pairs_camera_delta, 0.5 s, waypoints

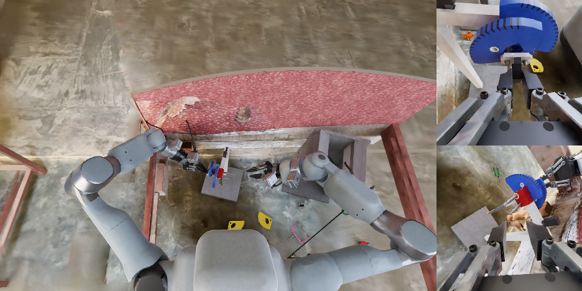R 140 123 1130, -75 15 64, -47 -80 -36, 28. L -64 121 1219, 70 49 53, -24 85 -47, 12. Camera 1549, 0 -40 -91

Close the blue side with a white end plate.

R: position x=+0 y=+0 z=+0 grip=+1 | L: position x=+0 y=-1 z=+1 rotation rx=-0.7 ry=-0.3 rz=+0.1 grip=+19
